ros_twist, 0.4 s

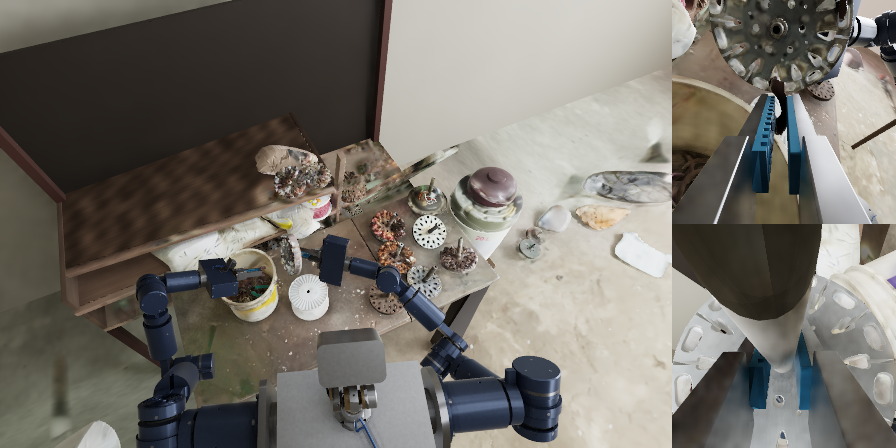R 526 113 236, 37 93 0, -42 17 -89, 11. L 452 245 258, 27 -86 -42, -78 -45 42, 7. Camera -128 29 1314, 57 -4 -82, -9 -100 -2

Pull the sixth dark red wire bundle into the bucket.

right_twist: {linear: {x: 0.000, y: 0.000, z: 0.000}, angular: {x: 0.00, y: 0.00, z: 0.00}}
right_gripper: {position: 0.000}
left_twist: {linear: {x: 0.006, y: 0.051, z: -0.019}, angular: {x: 0.08, y: 0.12, z: 0.03}}
left_gripper: {position: 0.022}
